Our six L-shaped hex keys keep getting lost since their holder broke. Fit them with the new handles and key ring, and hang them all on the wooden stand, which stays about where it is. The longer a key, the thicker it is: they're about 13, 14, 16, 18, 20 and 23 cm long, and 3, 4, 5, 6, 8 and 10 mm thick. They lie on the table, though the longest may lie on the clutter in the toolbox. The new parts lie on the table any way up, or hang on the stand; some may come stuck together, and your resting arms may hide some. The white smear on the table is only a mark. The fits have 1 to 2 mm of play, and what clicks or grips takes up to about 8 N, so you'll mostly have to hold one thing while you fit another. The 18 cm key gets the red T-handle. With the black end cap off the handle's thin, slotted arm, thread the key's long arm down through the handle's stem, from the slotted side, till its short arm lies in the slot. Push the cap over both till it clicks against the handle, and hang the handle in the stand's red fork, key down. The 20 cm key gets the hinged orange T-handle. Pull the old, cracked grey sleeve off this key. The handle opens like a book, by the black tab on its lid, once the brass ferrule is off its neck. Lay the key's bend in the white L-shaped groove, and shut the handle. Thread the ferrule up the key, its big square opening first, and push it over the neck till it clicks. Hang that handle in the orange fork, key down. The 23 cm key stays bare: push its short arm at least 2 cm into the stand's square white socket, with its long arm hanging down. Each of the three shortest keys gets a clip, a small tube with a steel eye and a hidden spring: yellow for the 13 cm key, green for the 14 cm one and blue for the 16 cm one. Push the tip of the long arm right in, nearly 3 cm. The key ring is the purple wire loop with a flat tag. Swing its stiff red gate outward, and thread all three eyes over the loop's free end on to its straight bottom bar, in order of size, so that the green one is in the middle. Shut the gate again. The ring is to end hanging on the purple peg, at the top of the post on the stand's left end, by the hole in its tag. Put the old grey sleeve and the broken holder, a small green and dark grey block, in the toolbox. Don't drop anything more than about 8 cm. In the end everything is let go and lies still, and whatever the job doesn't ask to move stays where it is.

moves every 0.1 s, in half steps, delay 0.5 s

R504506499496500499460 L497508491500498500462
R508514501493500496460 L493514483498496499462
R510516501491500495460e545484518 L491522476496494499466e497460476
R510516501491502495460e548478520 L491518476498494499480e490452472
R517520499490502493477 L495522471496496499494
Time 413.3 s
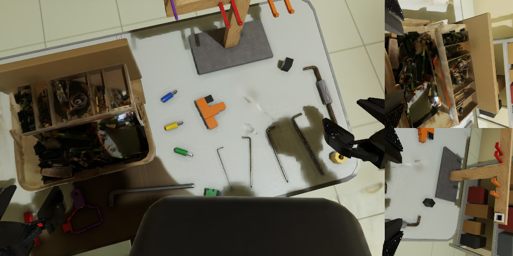C577 R587658301461556573588499547082e610620171 L422662259501561580600499499083e462621137

R513518500489500494487 L493522475496496499500
R512516502491500495495 L491522476496494499500e493462483
R510512503495500496500e528488517 L494518479e483454480
R510512501493502496500e530486518 L497520476496498499500
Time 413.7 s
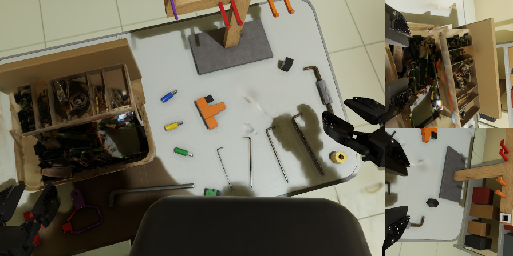C577 R588660301463561570588500547044e614619174 L420664256498561579600500502049e463617134

R513516500491502495500 L495520477496496499500
R512516502491500495500 L491520476498494499500e489462488
R512516502491500495500 L491518476498494499500e480452485
R512516502491500495500 L495524471496496499500
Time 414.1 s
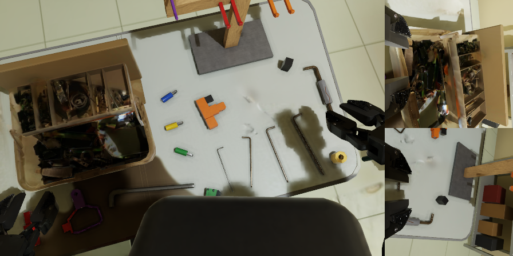C577 R590664301465566566588500547027e620618178 L418667252496562578600499506046e462610131

R512516502491502495500 L493522475496496499500
R511516504491502495500 L493522475496494499500e483466493
R508512502493500496500e522494524 L493516481e473460492
R506512502493500496500e524490522 L497520478497498497500
